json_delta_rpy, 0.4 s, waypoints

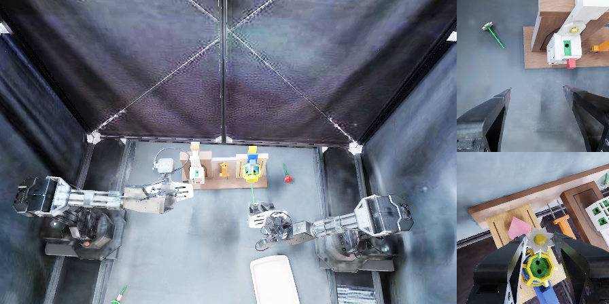R 115 -128 115, 65 46 -61, -26 89 38, 29. L 136 157 218, 57 -1 -82, 9 -99 7, 61. Camera -240 -37 1267, 44 1 -90, 4 -100 1

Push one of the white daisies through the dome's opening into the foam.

{"right": {"position": {"x": 7.9, "y": 0.2, "z": 4.5}, "rotation": {"roll": 0.0, "pitch": 0.1, "yaw": -0.6}, "grip": 0.00}, "left": {"position": {"x": -0.4, "y": 0.4, "z": 0.1}, "rotation": {"roll": -0.3, "pitch": 0.1, "yaw": 0.1}, "grip": 1.00}}
